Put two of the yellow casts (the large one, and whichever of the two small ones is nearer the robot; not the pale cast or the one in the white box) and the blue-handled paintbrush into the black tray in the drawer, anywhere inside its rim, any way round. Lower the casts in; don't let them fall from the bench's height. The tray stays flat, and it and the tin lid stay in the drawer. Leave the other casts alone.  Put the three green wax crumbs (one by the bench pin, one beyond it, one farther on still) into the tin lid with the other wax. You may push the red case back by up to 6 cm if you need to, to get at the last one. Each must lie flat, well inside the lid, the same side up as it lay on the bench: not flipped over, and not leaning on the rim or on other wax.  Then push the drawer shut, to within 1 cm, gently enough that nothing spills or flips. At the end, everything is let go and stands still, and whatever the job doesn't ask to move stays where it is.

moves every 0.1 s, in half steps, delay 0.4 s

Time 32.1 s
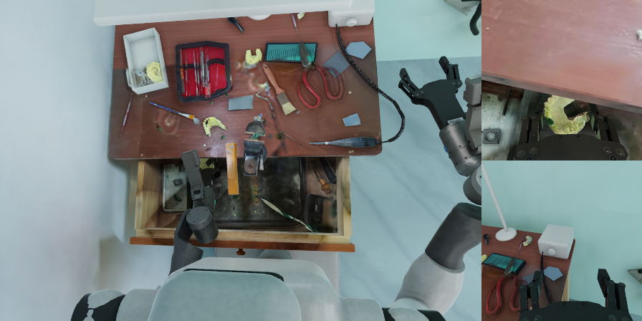C578 R564690328475525593597500526072e561715202 L433777292485571569598501521057e414709174

L500510502502502500514
L500504500500502500513
L500504496498500500510
L500502498
hold
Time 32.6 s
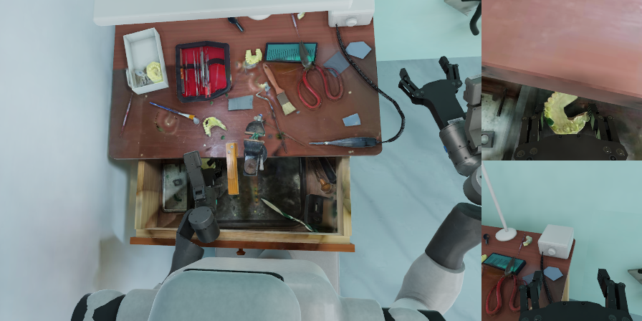C578 R564690328475525593597500526072e561715202 L433780293485569571598500521059e413710175

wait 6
L498476498
L500450496
L501424480508500500500
L502414462512500503500
L507412450516502505460
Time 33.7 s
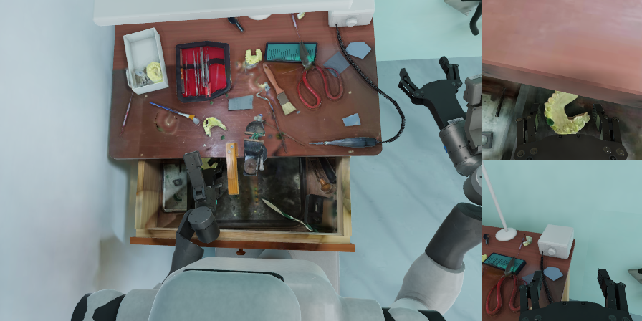C578 R564690328475525593597500526072e561715202 L433780293485570570598500521069e412709175

L508408454520504503460
L509406472524504503472
L509402490528506505491
L515414523522508503500
L520428547512508503500
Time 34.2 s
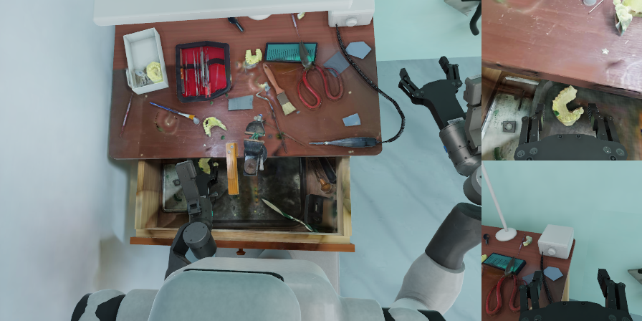C578 R564690328475525593597500526072e561715202 L433760286483562577598501521047e409703166

L520454569502506500500
L520480571492504498500
L516488567490502497500
L510488545
L506492536498502498500
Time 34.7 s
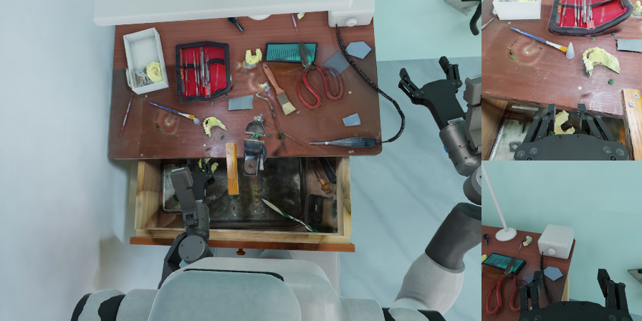C578 R564690328475525593597500526072e561715202 L436740290486549586599501516029e405699164

L508500532494502498500
L506496534494502500500
L506496528
L505496522498500500500
L505498518496500500500
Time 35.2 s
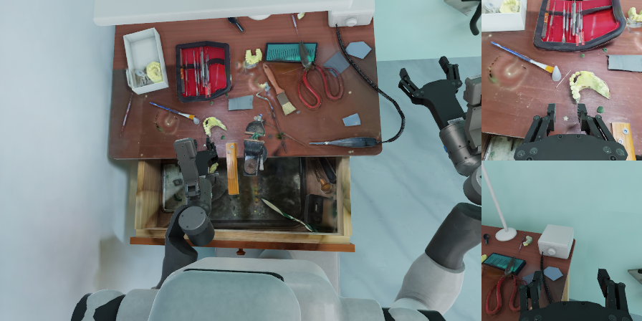C578 R564690328475525593597500526072e561715202 L439738302488555583599500514029e412710175

L503498516496502500500
L503498516e493510526
L503498516498500498500e491508528
L503498514
L502498508
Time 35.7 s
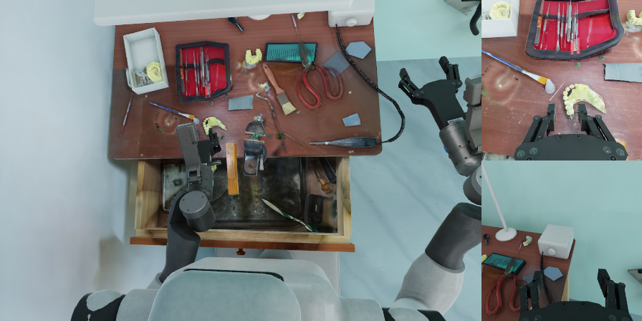C578 R564690328475525593597500526072e561715202 L441738308489559580599501513029e416714182

hold
hold
hold
L502512500496498500495
L502524498492496500495
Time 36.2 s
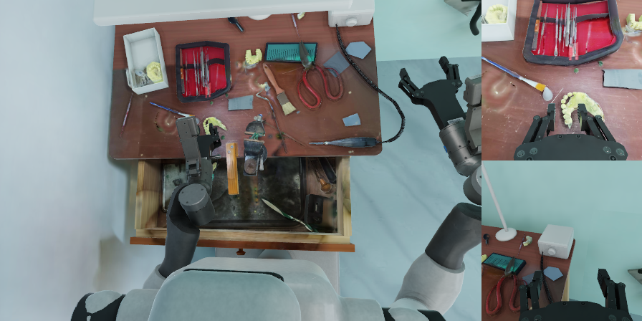C578 R564690328475525593597500526072e561715202 L441738310490560579599500513029e416715186

L502528498492494500500
L502526498494492500500
L502516498496496500493e498502508
L502504500500500500493e488502507
L498498502502500500486
L500500500500500500488
L502500500500500500490
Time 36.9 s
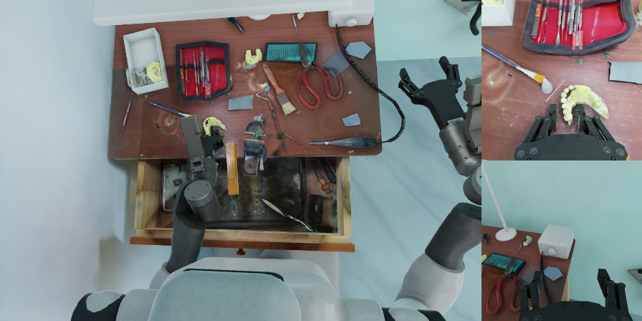C578 R564690328475525593597500526072e561715202 L441743310487564575599500517024e420716187

L500500500500500500493
L500500500500500500495
L500500500500500500495
L500486500
L500472500
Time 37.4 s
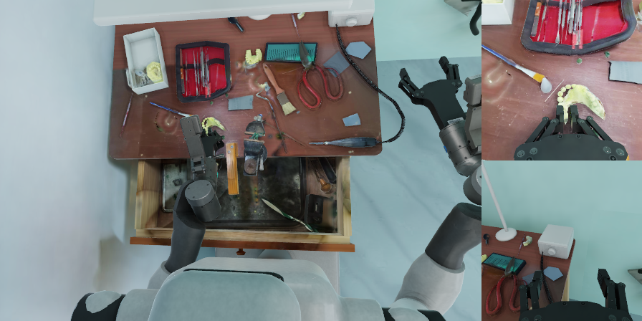C578 R564690328475525593597500526072e561715202 L441743310487564575598500517008e419716188

L500462502
L500460502e491504518
L500474502e485504515
L500488504
hold
hold
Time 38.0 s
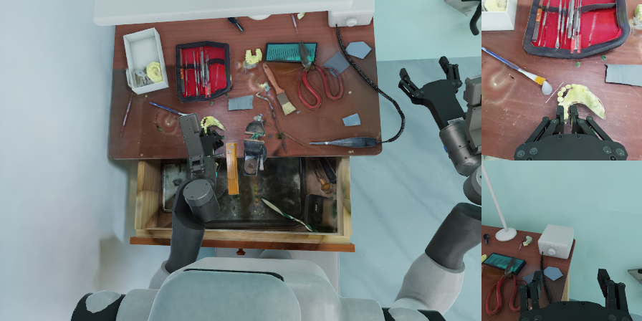C578 R564690328475525593597500526072e561715202 L442739309487565575598500517008e420716189

hold
L495498482510500503492
L488496461518500503492
L487506435520502505492
L486506427522502505492
L492512429516502505492
L492510429512502503492
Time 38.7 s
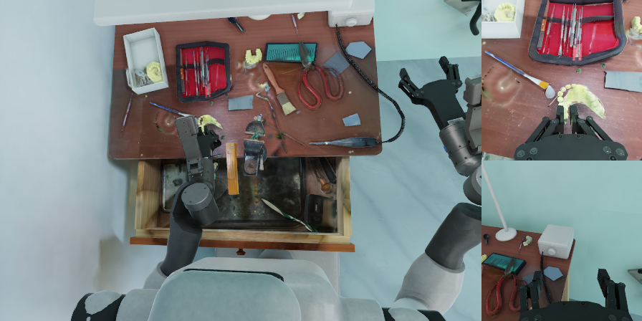C578 R564690328475525593597500526072e561715202 L440736308486560579598500518008e414715187

L490508427510500503492
L488510425508500502492
L492528431500500500492
L493548436490502499495
L495542452490502501495
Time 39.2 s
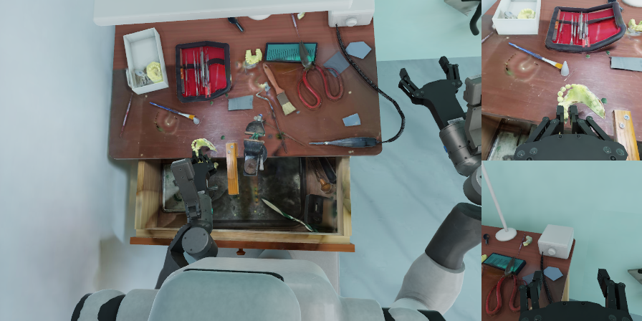C578 R564690328475525593597500526072e561715202 L437735292484544588598500518008e399702171

L499552478482504499495
L504566496474504497494
L502546506482502497494
L507544514482506497494
L511558521478510497494
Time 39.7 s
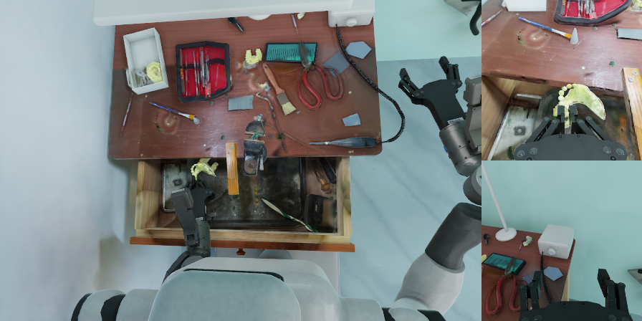C578 R564690328475525593597500526072e561715202 L435745277485550586599500517006e393693164

L507548524484508499494
L512542535488510499494e518534529
L524544543488514499494e520540541
L521544549490514499494
L524544543494514500494
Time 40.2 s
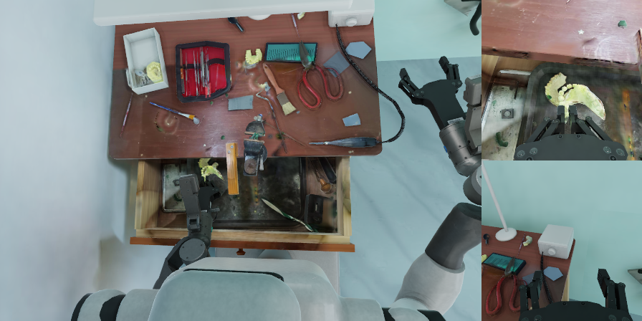C578 R564690328475525593597500526072e561715202 L438759279491564576599500511006e394698168

L522540533498512500494
L525536523500510500494
L521530519500508500494
L515522515
L508518508
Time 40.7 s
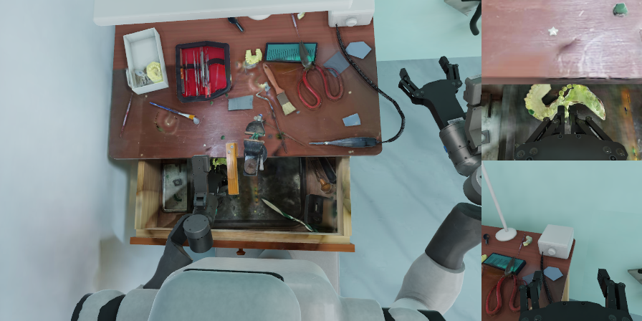C578 R564690328475525593597500526072e561715202 L443770289501571570600500499006e397706177

L504518504502502500494
L502518500
L500516500
L502514502502500500494
L502514502
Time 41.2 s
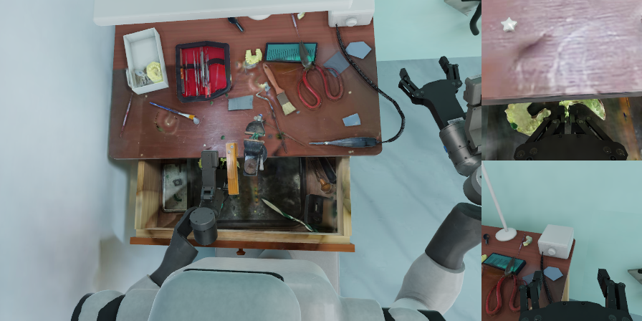C578 R564690328475525593597500526072e561715202 L447777292504571570600500494006e398709182

L504514500502502500494
L502508500
L502504500500500500515
L500504500500500500515
L500502500500500500512
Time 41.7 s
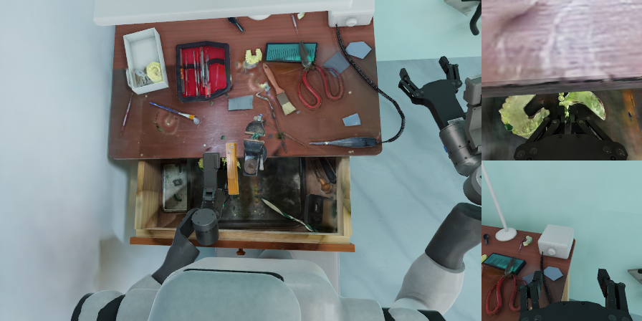C578 R564690328475525593597500526072e561715202 L447781292505570571600500493006e399709183

hold
hold
hold
hold
hold
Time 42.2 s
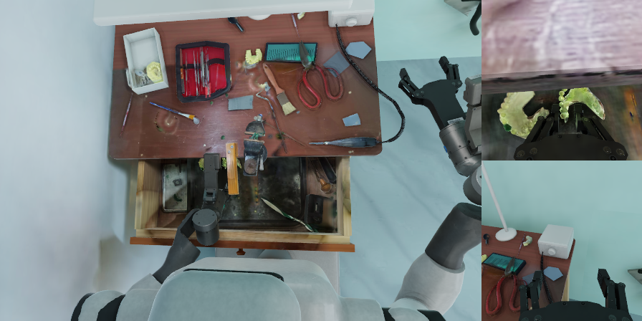C578 R564690328475525593597500526072e561715202 L447782292505570572600500493020e399709183

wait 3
L498474498498500500500
L494448498496498500500
L471426484500490500500
L454418467504482500500
L456414456514478501500
L466410454522478501500
L482406467528486501500
L491402483532490502500
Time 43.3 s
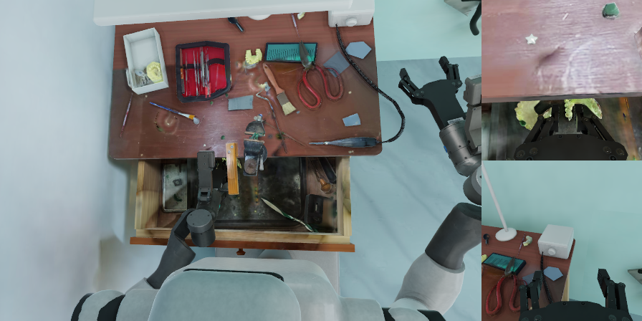C578 R564690328475525593597500526072e561715202 L444770291501570572600501498020e397707179

L495408514526494501500e501486482
L500418538520500501500e510508503
L501444562510502499500
L502472570498502498500
L502480574496502500500
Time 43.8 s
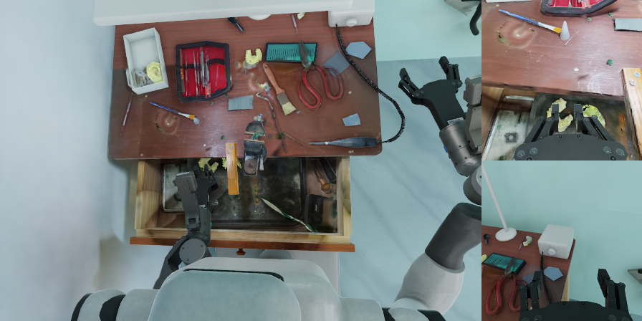C578 R564690328475525593597500526072e561715202 L437745285489550586599501512020e395698168

L504480576496504500500
L502484576494504500500
L502482576494504498500
L500488576492504498500
L494494572490504499500
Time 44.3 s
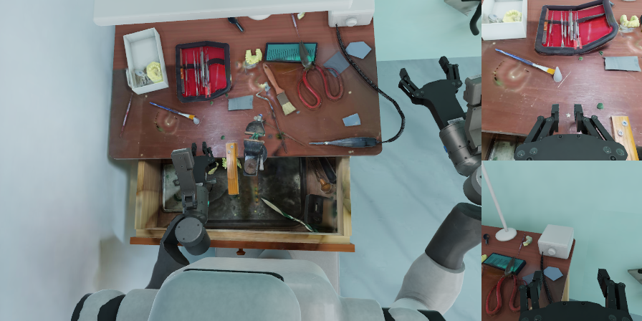C578 R564690328475525593597500526072e561715202 L438736300491549587600501509020e400706176

L493496564490504499500
L496496546494502500500
L492506534492502500500
L493516526488502499500
L489512523490502499500
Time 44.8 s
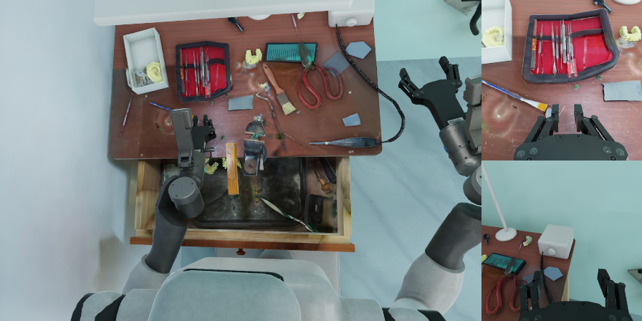C578 R564690328475525593597500526072e561715202 L439734318496557582600501504020e406715193

L491510520492502500500
L491510516
L495510514496500498500e485498521
L495510510494502498500e483496525
L491506514494502502500
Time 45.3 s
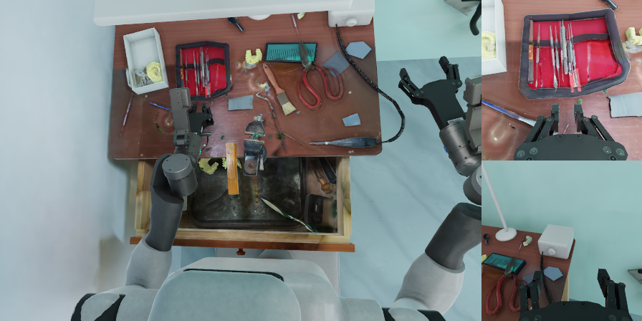C578 R564690328475525593597500526072e561715202 L438737325498564577600501501020e409717204

L493508512494502502500
L496504508
L498502502e490498507
Le490498503
hold
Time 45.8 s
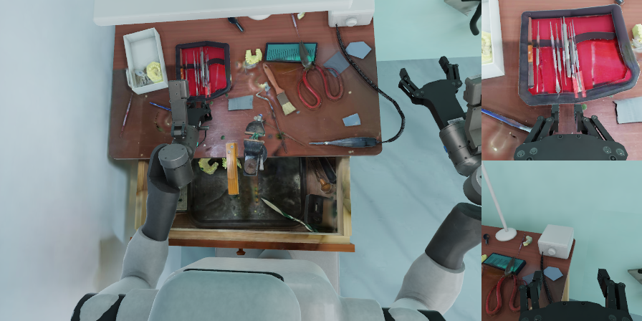C578 R564690328475525593597500526072e561715202 L437739328500568574600500500020e407717209

hold
hold
L498510502
L498520502498498500500
L498522502
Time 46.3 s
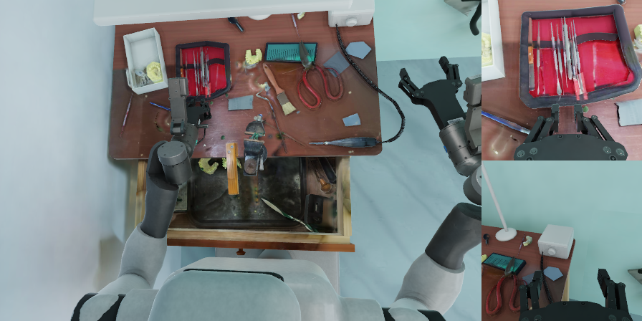C578 R564690328475525593597500526072e561715202 L436739329500568573600500499020e406717210

L500518504e481494509
L502510508502502500500e474492509
L499504512506502502500
L501500518510500501500
L501502522512500501500
L499502514508500500500
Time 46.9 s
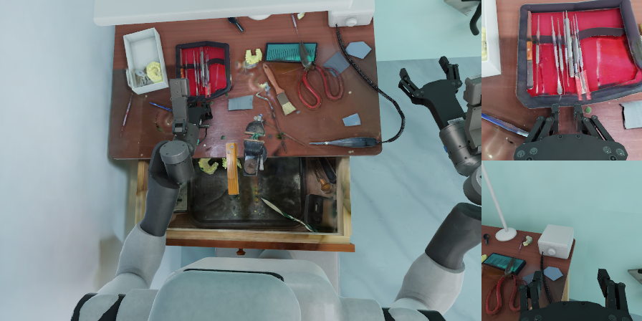C578 R564690328475525593597500526072e561715202 L436743330500568573600500500020e404716211

L499504512504500500500
L499502516504500500500
L499502516504502500500
L499500512
L499500512502500500500
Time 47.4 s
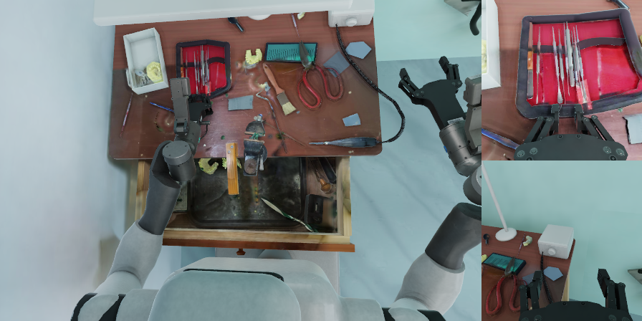C578 R564690328475525593597500526072e561715202 L436743334500562578600500500020e400715212

L501500514504500500500
L501502514
L502502508
L500500504
hold
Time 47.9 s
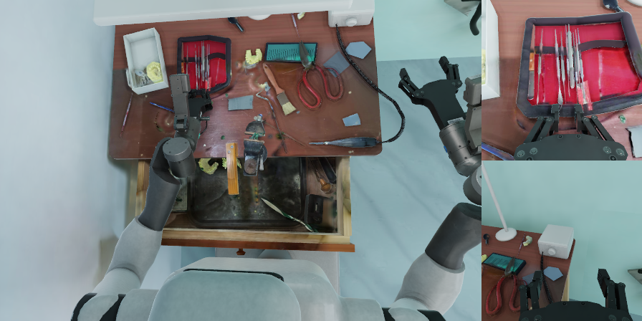C578 R564690328475525593597500526072e561715202 L436743338500560580600500500020e400715214

hold
L529492488502512500500
L551486479504522498500
L551484477504522500500
L531490484502514500500
L529496490502512500500
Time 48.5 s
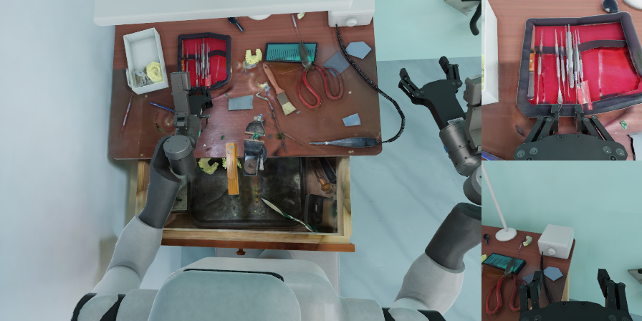C578 R564690328475525593597500526072e561715202 L437743339501559581600500498020e400715215

L528502494502512500500
L528502498502512500500
L520500499500510500500
L516500499500508500500
L514500499500506500500
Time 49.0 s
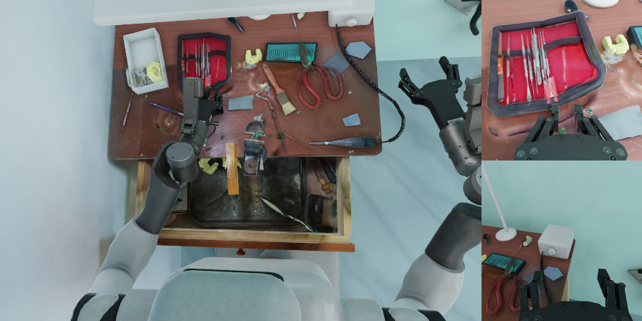C578 R564690328475525593597500526072e561715202 L447740335514557581599500483020e396713214

L514502499500506500500
L514500499502508500500
L514500499502506500500
L508502498
hold
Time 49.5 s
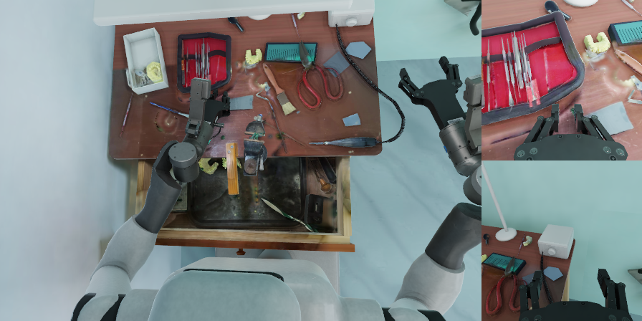C578 R564690328475525593597500526072e561715202 L452741335520556580597500476020e394712215

hold
hold
L502504502
L502508502
L502512500
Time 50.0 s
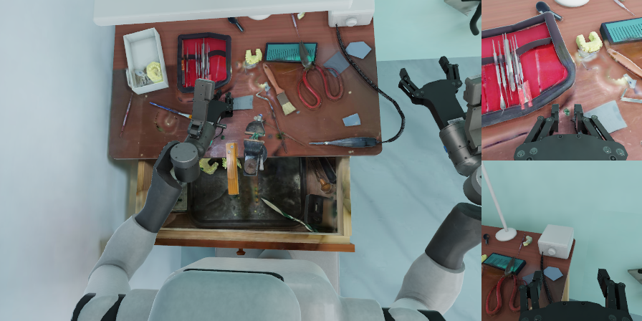C578 R564690328475525593597500526072e561715202 L454741335523556580596500473020e393712216

L502514500
L502514500
L502512500
L502512502
L502516500
L500500500500500500500
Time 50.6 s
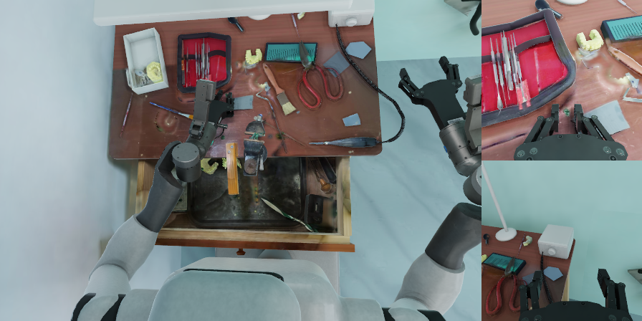C578 R564690328475525593597500526072e561715202 L454743335523556580596500473020e394712216

L500500500
hold
hold
hold
hold
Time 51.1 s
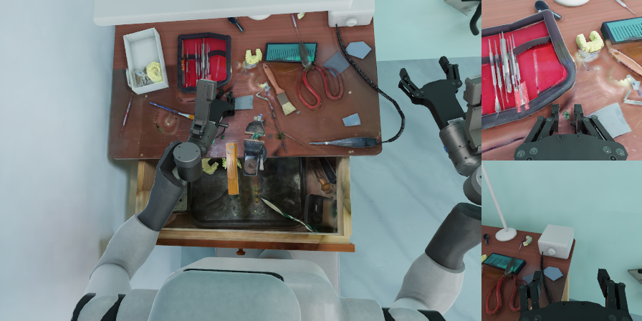C578 R564690328475525593597500526072e561715202 L455743336523555581596500473020e394712216

L500500496
L500500494496500500500
L500504496
L498506500
L498506500500500500495
L498504498500500502495
L500504498500500502495
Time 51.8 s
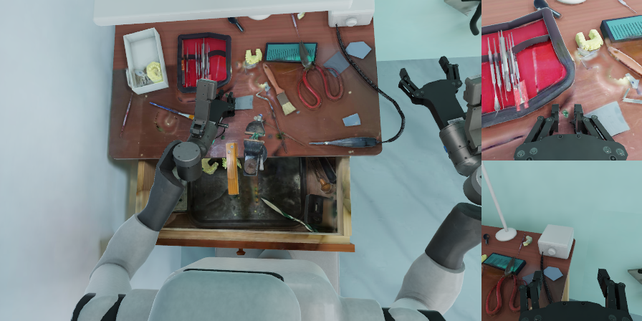C578 R564690328475525593597500526072e561715202 L455743336523556580596500473020e394712217

L500504498500500502495
L498504498500500500495
L498504498500500500495
L498504498500500500495
L498502500500500500495
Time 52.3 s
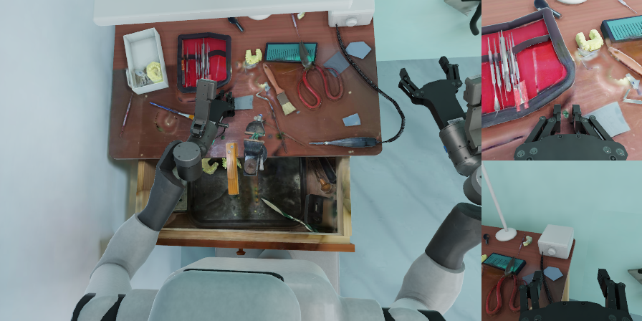C578 R564690328475525593597500526072e561715202 L455744336523556580596500473014e394712217

L500502500500500500495
L500502500500500500495
L500502500500500500495
L500502500500500500495
L500486500500500500508
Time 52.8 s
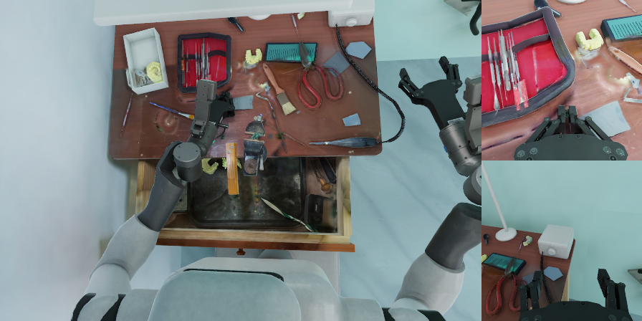C578 R564690328475525593597500526072e561715202 L455744336523555580596500473005e394712216

L500472498
L502472502
L502480504
L502488504
L502490504
L502490504
L502490504
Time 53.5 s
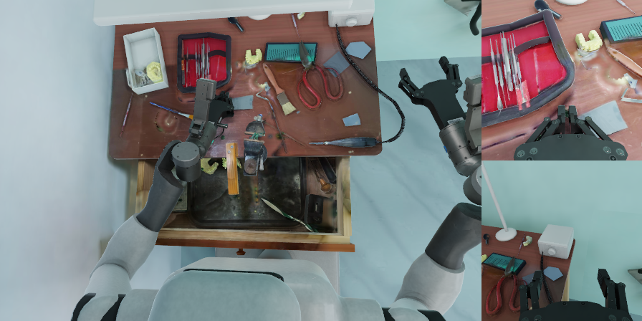C578 R564690328475525593597500526072e561715202 L455742335523556580596500473005e394712216

L502492504
L500496502
hold
hold
hold
hold
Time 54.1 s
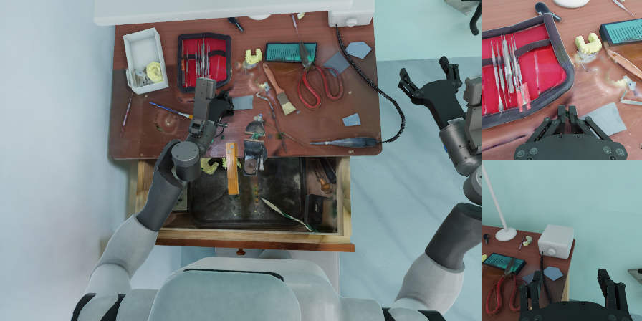C578 R564690328475525593597500526072e561715202 L455741335523556580596500473005e394712216

L489492479502492500500
L476482461506484498500
L471484444506478498500
L465488436506476498500
L471490438506478498500
L469496438504480500500
L467500436504480500500
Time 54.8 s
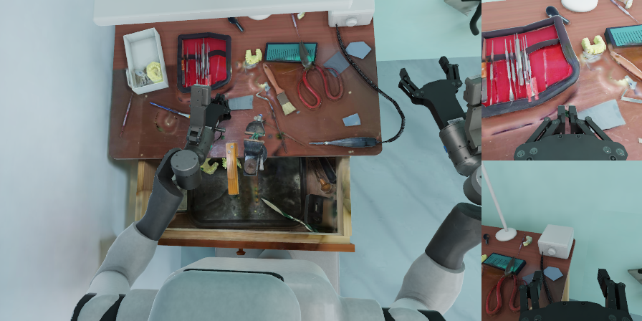C578 R564690328475525593597500526072e561715202 L451738331516553583598500481005e394712210

L465504434504478500500
L468508432504478500500
L470508430502480500500
L470510430502480500500
L467508434504480500500
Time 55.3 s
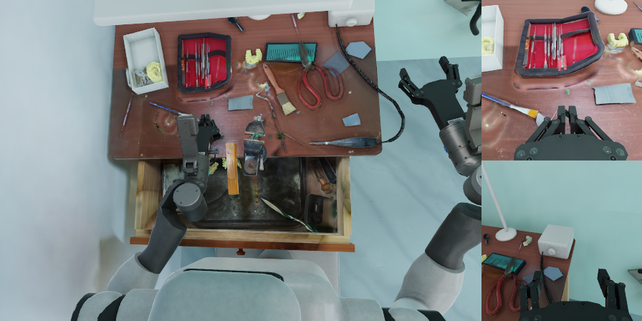C578 R564690328475525593597500526072e561715202 L441735316498547588600501502005e395711193

L468510432502480500500
L466508432502480500500e513472441
L465512434500480500500e517472443
L461520436498478500500
L463520440498478500500
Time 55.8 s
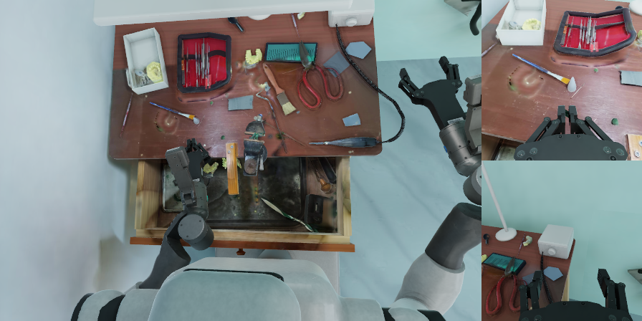C578 R564690328475525593597500526072e561715202 L432735300480542588598500522005e396705178

L468542460490484495500
L471564480482490491500
L468564490482490493500e525504489
L470564498482492493500e528510496
L472570502480492491500
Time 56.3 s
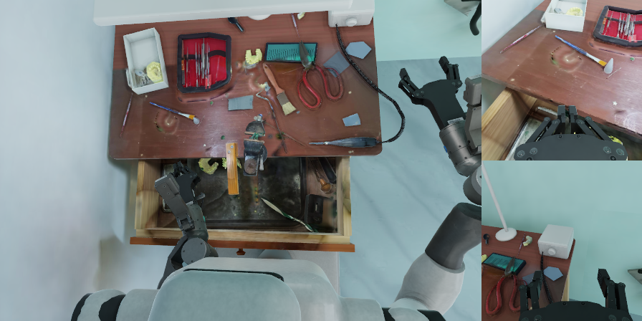C578 R564690328475525593597500526072e561715202 L422739285464543583592499540005e399700167

L470566508482494493500
L469562516484494493500
L467560522486494495500
L467556526488494495500
L468554528490496495500
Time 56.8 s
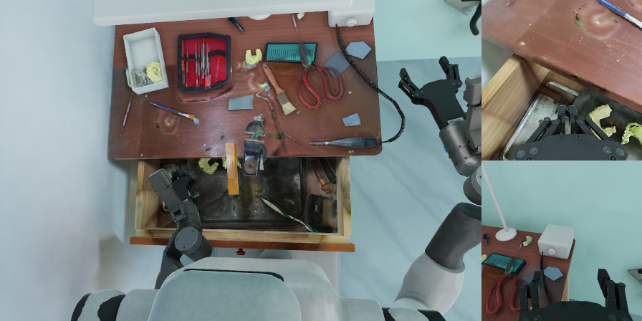C578 R564690328475525593597500526072e561715202 L415756283462559571588499547005e403701166

L470548528494496496500
L475542525494496498500
L481534519494498498500
L487522513
L492520508
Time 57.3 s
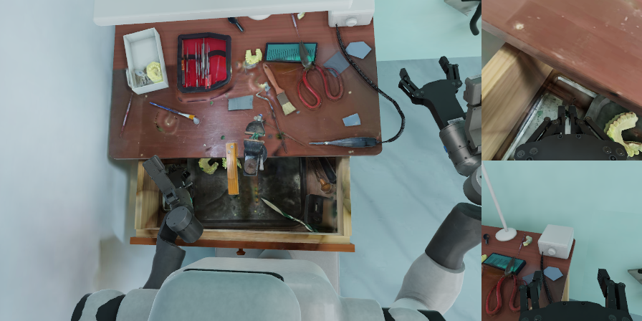C578 R564690328475525593597500526072e561715202 L408771289463569563586499551005e405707173

L496522504498500500500
L498520502e512506507
L500518502
L498518502
L496516502
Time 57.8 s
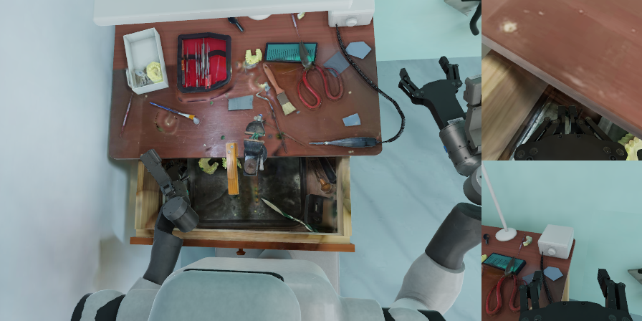C578 R564690328475525593597500526072e561715202 L404778292463571560585500553005e406710178

L498514502498498500500
L500510502
L500504502500500500516
L498504498500500500516
L500502498500500500511
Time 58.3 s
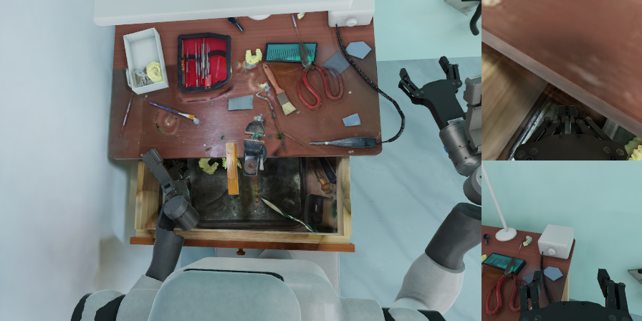C578 R564690328475525593597500526072e561715202 L404782293463572559585500553005e407710179

L500504498
hold
hold
hold
hold
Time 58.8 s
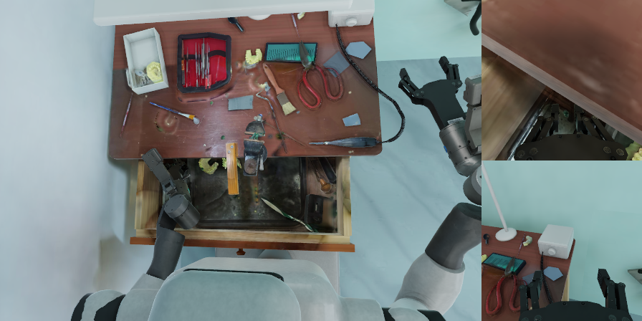C578 R564690328475525593597500526072e561715202 L403783293463572559585500553020e407711180

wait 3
L504474494
L511450489502502502500
L525426475508504504500
L538416460512506507500
L548414457516510507500
L548412461518512509500
L546410472520516509500
